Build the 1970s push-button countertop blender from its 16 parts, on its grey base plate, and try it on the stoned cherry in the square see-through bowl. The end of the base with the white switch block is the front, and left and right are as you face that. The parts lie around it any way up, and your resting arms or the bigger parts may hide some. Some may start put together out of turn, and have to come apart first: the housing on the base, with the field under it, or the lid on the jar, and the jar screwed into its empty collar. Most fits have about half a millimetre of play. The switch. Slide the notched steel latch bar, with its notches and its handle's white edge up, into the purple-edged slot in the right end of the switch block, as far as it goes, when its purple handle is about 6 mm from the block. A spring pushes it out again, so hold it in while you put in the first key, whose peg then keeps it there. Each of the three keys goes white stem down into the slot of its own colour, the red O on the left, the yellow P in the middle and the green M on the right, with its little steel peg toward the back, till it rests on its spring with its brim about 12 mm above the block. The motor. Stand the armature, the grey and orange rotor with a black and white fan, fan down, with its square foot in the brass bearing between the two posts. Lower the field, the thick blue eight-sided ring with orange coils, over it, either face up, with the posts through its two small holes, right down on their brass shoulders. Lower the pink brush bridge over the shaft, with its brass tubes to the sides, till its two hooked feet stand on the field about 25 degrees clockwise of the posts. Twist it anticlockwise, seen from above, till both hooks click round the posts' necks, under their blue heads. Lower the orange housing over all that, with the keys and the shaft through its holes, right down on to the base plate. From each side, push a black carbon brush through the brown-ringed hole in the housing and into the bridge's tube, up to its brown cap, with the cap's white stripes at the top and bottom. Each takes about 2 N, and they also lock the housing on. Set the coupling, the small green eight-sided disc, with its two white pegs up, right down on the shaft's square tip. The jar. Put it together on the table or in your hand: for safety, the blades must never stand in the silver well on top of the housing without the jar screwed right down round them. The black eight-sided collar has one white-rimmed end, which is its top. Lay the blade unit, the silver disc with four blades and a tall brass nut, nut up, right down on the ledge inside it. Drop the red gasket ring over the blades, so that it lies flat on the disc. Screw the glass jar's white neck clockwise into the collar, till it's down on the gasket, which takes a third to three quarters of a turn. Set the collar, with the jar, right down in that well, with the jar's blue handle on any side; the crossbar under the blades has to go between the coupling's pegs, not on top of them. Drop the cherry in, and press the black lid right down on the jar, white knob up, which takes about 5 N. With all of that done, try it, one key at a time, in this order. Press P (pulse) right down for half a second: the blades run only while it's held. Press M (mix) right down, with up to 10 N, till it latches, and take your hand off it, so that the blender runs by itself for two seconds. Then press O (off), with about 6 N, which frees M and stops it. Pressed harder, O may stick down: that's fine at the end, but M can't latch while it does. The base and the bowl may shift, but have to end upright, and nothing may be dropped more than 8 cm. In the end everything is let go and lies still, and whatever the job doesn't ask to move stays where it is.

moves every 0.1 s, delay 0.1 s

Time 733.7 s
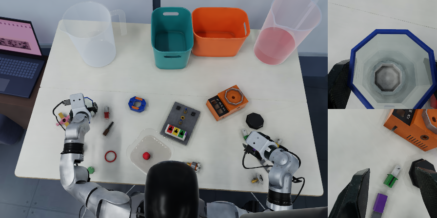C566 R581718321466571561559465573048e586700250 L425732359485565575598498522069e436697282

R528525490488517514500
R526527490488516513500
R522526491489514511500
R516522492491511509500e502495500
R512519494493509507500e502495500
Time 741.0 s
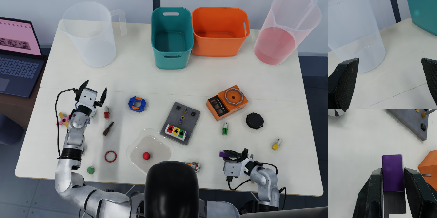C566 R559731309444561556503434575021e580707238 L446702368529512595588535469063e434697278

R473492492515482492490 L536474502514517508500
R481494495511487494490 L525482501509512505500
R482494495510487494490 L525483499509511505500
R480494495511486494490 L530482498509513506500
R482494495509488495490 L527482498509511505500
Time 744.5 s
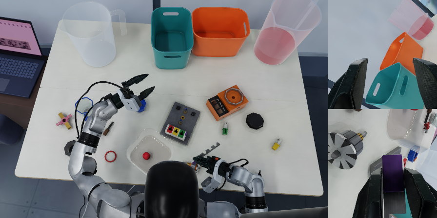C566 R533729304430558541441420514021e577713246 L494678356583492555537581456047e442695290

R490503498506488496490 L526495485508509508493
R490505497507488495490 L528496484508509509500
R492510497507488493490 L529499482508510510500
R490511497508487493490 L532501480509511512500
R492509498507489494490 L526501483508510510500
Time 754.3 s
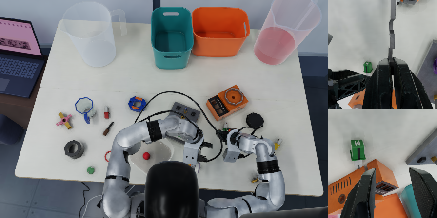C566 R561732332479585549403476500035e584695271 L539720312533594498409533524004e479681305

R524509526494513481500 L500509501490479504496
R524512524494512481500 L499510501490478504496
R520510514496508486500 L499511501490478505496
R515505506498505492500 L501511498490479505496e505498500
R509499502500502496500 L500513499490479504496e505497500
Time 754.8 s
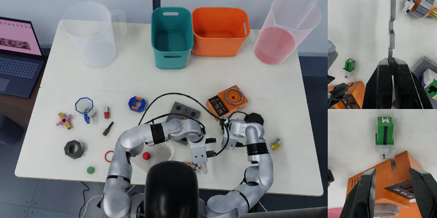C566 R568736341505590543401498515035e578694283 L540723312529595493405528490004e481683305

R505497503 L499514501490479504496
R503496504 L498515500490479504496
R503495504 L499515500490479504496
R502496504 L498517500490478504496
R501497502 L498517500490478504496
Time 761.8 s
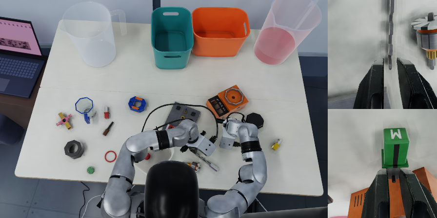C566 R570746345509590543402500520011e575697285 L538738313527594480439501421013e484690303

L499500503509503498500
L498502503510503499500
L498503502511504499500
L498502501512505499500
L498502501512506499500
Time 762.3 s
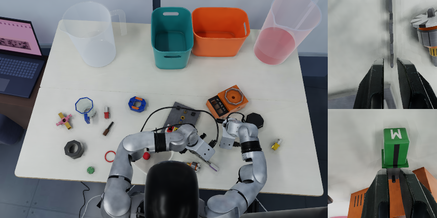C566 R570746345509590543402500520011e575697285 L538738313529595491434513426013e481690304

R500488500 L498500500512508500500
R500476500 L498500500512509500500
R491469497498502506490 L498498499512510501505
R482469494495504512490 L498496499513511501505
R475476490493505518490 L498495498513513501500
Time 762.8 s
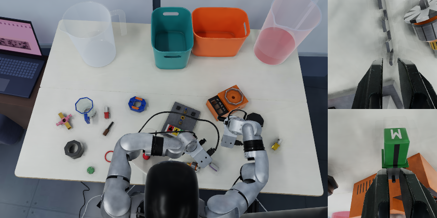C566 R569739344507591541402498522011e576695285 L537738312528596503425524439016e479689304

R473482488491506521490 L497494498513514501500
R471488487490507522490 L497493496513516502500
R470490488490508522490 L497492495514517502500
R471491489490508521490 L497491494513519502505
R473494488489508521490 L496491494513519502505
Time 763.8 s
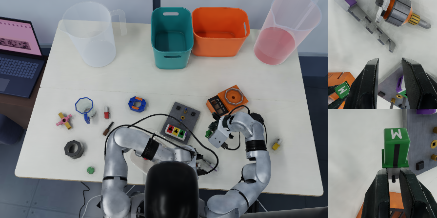C566 R548732334461591516424458551011e576695285 L533731307529593524405531498023e475679306

R477498487483508517490 L495491495511520503500
R476499486482508516490 L494491497511520503505
R477498486482508515490e501498500 L495490497512520503505
R476497486481507513490e502496500 L495490498512520503500
R476497486480508512490 L494491499512520503500
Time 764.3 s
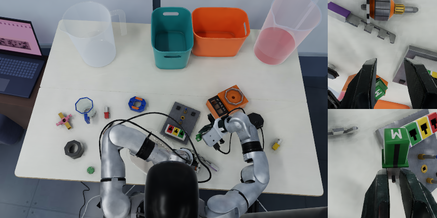C566 R538731327440580499443459571011e576696284 L530726305533589531409522535028e472671305

R474496485480509510490 L494492500513520503500
R473496485480509509490 L494492500513520503500
R482497490487506505490 L494492502514519503505
R491498496494503503490e501494501 L494492504514518503505
R496498500e502492502 L495493505515518503500
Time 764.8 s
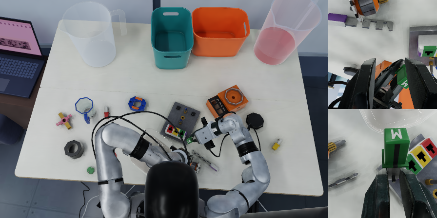C566 R529731322431571488455471585011e576696284 L527722306540583538423508563032e468666304

R498498501 L494493506515518503500
R498499501 L494493507516517503500
R500498502 L494493508517516503500
R500498502 L495493509517515503500e488501497
R500498502 L495494510515513502500e488503498
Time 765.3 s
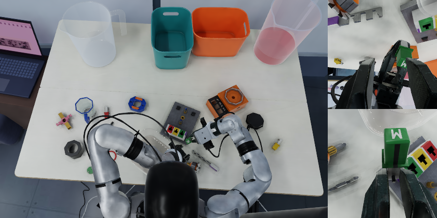C566 R529731322431571487455471585011e577694284 L525719309547576546439490579032e465662302

L497495509512510501500
L500496508511508500500
Re502492502 L499498508510507501500
Re502492502 L498499509510506501500
R500502498 L498499510509506501500
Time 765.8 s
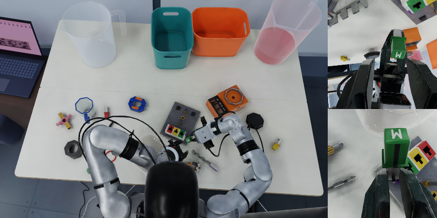C566 R529730323430571489456470584011e577693285 L524717312554567552453473584032e461662302

R499503498 L498500507506504500500
L498501504
L498502502
L499502501
L499502501
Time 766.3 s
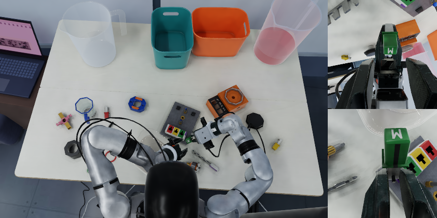C566 R529731322430571488456471585011e577693285 L524716314556563553456468584032e460663302

L499502501
L499501502
hold
hold
hold
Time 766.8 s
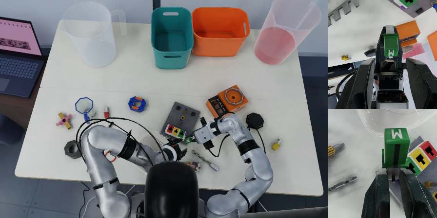C566 R529730323430571488456471585011e577692285 L524717314556564553456468584032e460663302

L504504505499499500500
L507507509499499499500
L509508511
L507505509499500499500
L506504507
L505505506
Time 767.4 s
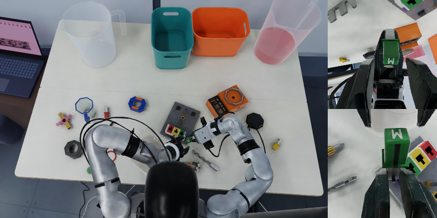C566 R529730323430571488456471585011e577692285 L526720317556564552455470584032e462665303

L506506505
L505504504
L505503504
L506503504
L505502503
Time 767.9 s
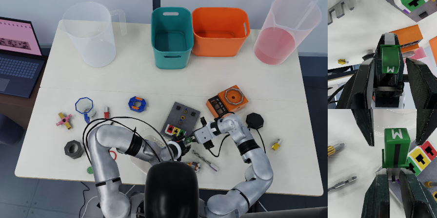C566 R529730323430571488456471585011e577692285 L528722319556565552455471584032e464667304

L503500502
L502499501
L502499500500500499473
L502499500500500499473
L501499500500500499485
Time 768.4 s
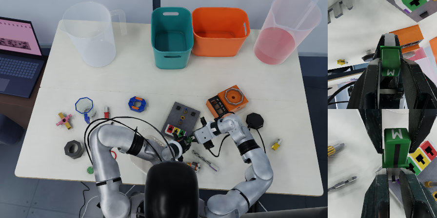C566 R529730323430571488456471585011e577692285 L528723319556565552455471584018e465667304

L501499500500500500489
L501499500500500500489
L501499500500500500489
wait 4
R500500500500500500514
R500500500500500500511
R500500500500500500508
hold
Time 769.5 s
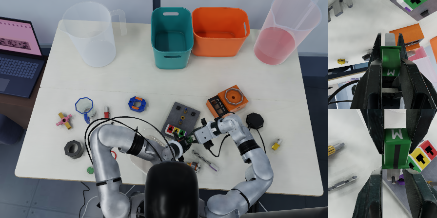C566 R529730323430571488456471585021e577692285 L529722319556564552455471584016e465667304

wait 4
R508491501
R517483503
R522482505499503502500
R522487506499506505500
R520497503497511509500
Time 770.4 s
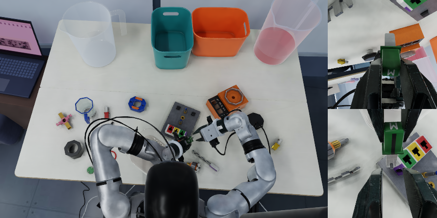C566 R534726324430570489457470585021e579691284 L529722319556564552455471584016e465667304

R519505500495515512500
R516507496494517514505
R514505495495517515505
R513504490494517515505
R512503486494517515500e513497476
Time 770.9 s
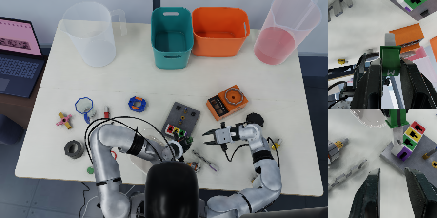C566 R542728322417556502484472595026e583693276 L529722319556564552455471584016e465667304

R512503481493517514500e513493473
R512504477492517514500
R512506474491517513506
R514505474492518512506
R516507473492519512506
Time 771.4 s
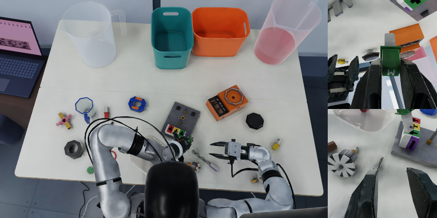C566 R548731312411540521515483597031e587691264 L529722319556564552455471584016e465667304

R518509472493519511500
R512506482496513507500
R512506485497511505500
R513509484496511504500
R515512481495512504500
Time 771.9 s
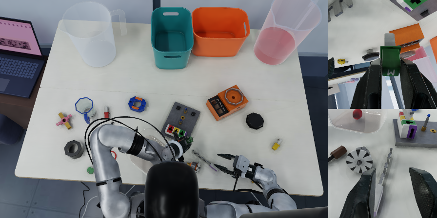C566 R553733303413529539539493592035e589689256 L529722319556564552455471584016e465667304

R512510486496509502500
R509510488497508502500
R508512488496507501500
R507513488496507501500
R507512489496506501500
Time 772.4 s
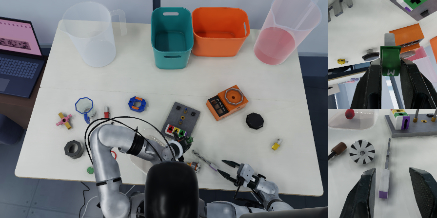C566 R557736300417526550551497586035e589690252 L529722319556564552455471584016e465667304

R506512489496506501500
R507511489496506501500
R506511488496505501500
R505510489496504500500
R503509490496502500500
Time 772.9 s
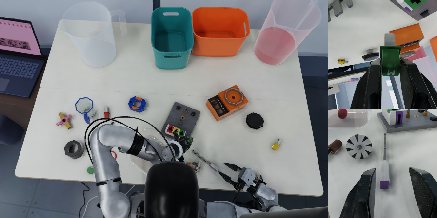C566 R559738298421524557558499581035e588693250 L529722319556564552455471584016e465667304

R502508491496501499500
R502507491496500499500
R501507491496500499500
R501507491496499499500
R501505493497499499500
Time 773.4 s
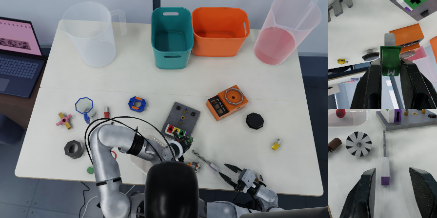C566 R560739297422525558560500580035e588693249 L529722319556564552455471584016e465667304

R501503495
R500502497
hold
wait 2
R493505502
R488510505500501500500
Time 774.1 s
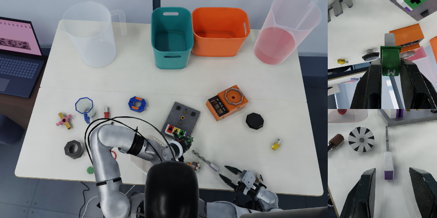C566 R560740296422526557560501580035e588693249 L529722319556564552455471584016e465667304

R486511505
R486511503
R488509503
R489508503
R492506501
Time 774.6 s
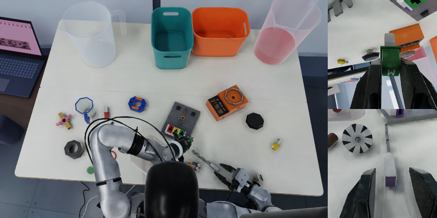C566 R556744299423526559561501579035e587696250 L529722319556564552455471584016e465667304

R493505501
R492505502
R492504503
R492504502
R492504502
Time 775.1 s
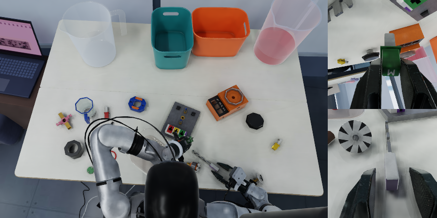C566 R554746300423526558561501579035e586698251 L529722319556564552455471584016e465667304

R493504501
R495504499
R496504498499499500465
R495504498499499500465
R495504498499499500479
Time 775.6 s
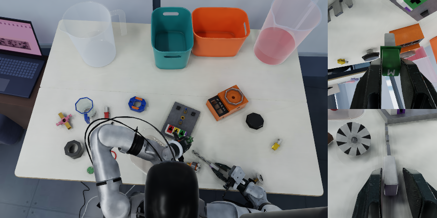C566 R553745301423526559561500580017e586698251 L529722319556564552455471584016e465667304

R496504498498499500489
R497504498498500500489
R497504498498500500489
R497504498
R497504498
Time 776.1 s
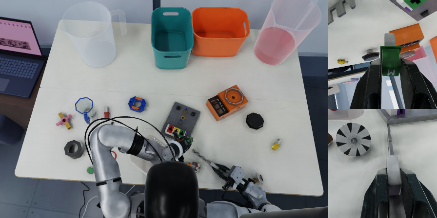C566 R553745302423525559561499579012e586698251 L529722319556564552455471584017e465667304

R498504498
R498504497
R498504497
R498504498
R498504498
R498504498
R498504498
R498504498
R498504498
R497503498
R497503498
R499502499 L498498504495495500490
R500500499500500500490 L496496508489489500490
R500489499 L496494511485486500490
R500478499 L498493511484485501490
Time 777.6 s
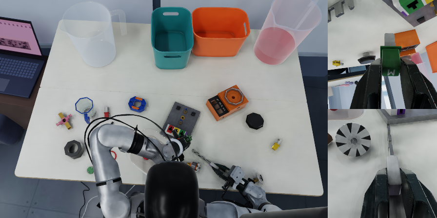C566 R553745302424526559561499579012e586698252 L528722321551569551449476583017e465666304

R503472511502498501490 L498495510484485502490
R506471526506497502490 L499496509484486502490
R508480526505499502490 L500497505488491501490
R512484527504498500490 L500497505489490502490
R512485529504495499490 L500497506488488503490
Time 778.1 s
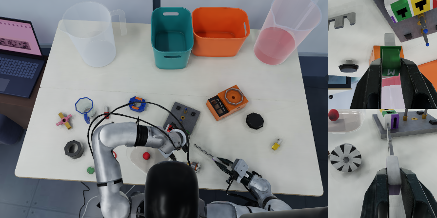C566 R554738306421526555557498582012e588693254 L526720325538581545434490574017e468662303

R510488533503493499490 L500498507486485503490
R507494528501492499490 L498499508486483503490
R503502521499492500490 L496502508487482504490
R500505517498493501490 L494503508489481504490
R498506512498495502490 L492507508490480504490
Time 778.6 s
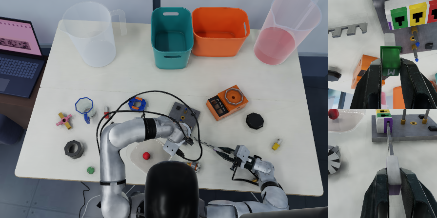C566 R556738316414528543544498590012e586697262 L526721328524591535419498559017e474661303

R499505510499497502490 L492509507492481503490
R499502507 L494508505495486502490
R498497508 L496504503497492501490
R496493508 L498501502499497500490
R493493509
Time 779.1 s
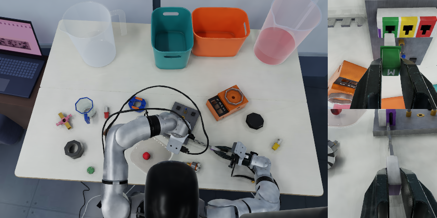C566 R554742317412528537540503592012e583702266 L524724330513594531409499542017e477663303

R491493508503499501490
R492494508
R491494507
R494495505
R496495504
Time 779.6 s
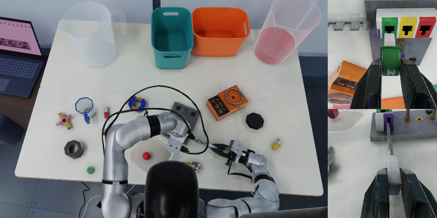C566 R551741319412527538540503592012e583702267 L523724330513594531409499542017e478663303

R499495504
R499495504
R499495503
R499494504
R500495503
R500495503
R500496502
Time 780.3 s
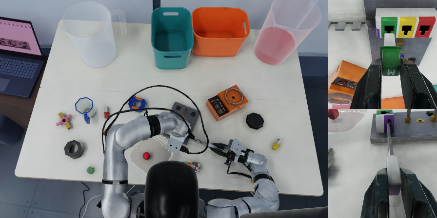C566 R551741320411527538540502592012e583702267 L523724330513594531409499541017e477663303

R500497502
hold
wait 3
R500501500
R500503500
R500503500
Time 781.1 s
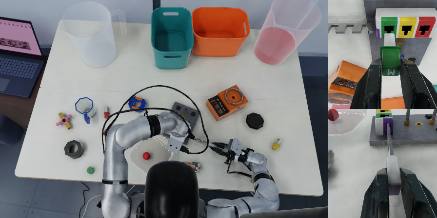C566 R551740320411526538539501592012e583702267 L523724330513594531409499541017e477663303

R499502500
R496501501
R494501501
R493502501
R492503500
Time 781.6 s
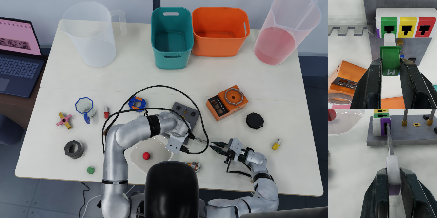C566 R550740321412526539540500592012e582702267 L523724330513594531409499541017e477663303

R494503500
R494502500
R495501500
R495501500
R495501499
